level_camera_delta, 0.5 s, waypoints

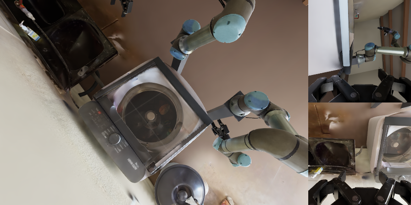R -190 791 634, -38 88 -27, 62 3 -78, 88. L 418 1184 94, -43 -3 90, 19 -98 6, 88. Camera 1806, 0 98 18, 100 0 0

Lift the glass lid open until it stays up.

L500494500500500499500
